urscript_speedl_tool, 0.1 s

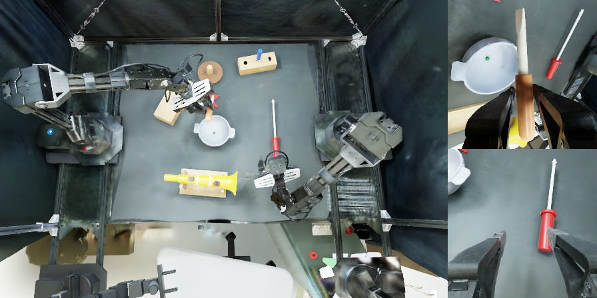R 169 967 181, -14 53 84, 97 -12 23, 46. L -45 899 332, 53 84 -8, 83 -49 27, 19. Camera 1058, 1 98 21, 100 -1 0

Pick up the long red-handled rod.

speedl(in_tool([-0.047, 0.058, 0.065, -0.20, 0.11, 0.41]), a=5) # right
rq_move(64) # right
speedl(in_tool([0.055, 0.082, 0.018, -0.11, -0.06, -0.47]), a=5) # left
rq_move(255) # left
